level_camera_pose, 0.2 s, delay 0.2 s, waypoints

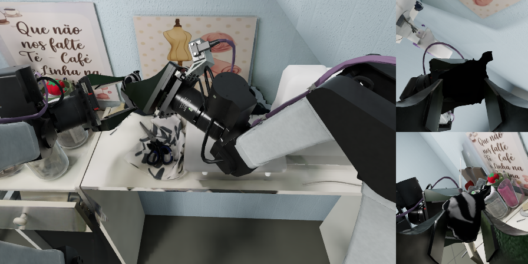R -125 308 427, -79 -28 54, 30 59 75, 46. L -142 321 425, 75 14 65, -30 -80 52, 54. Camera 558, -1 71 70, 100 1 0
R469577357421472554530559575046 L464580356575514565470420552054

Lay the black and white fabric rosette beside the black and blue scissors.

R469577357421472554530560574000 L465580356576514564471420552071
